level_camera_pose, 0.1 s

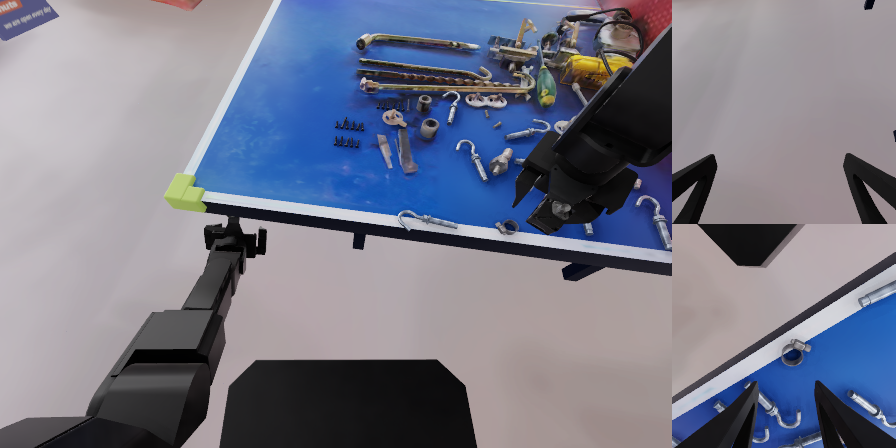R 273 347 222, -1 100 -1, -73 0 68, 44. L -257 696 386, -11 55 83, 98 18 1, 99. Base. Camera 407, 0 87 50, 100 0 0
R568587305499600499427500568044 L436674347489555583598518501099 B500500500

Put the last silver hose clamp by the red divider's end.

R567587306498600500427499569045
